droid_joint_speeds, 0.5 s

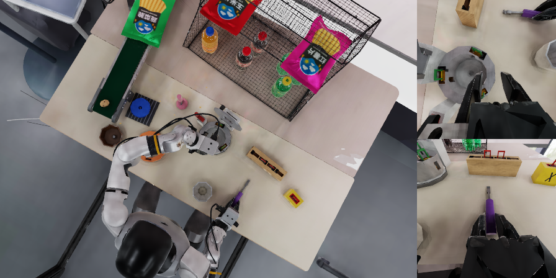R joints 35 -26 12 -36 24 16 -21, 204 -192 15, 86 -9 -51, -10 -99 0, 16. L joints -78 36 -69 19 -38 39 -50, 332 -7 71, 4 -55 -83, -100 -7 0, 32. Camera 263 -42 1268, 8 4 -100, 47 -88 0

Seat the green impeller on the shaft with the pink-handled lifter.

[0.22, -0.07, -0.06, -0.36, 0.07, 0.15, -0.07, 0.53, 0.59, 0.68, 0.56, -0.70, -0.38, -0.13, 0.74, 0.54]
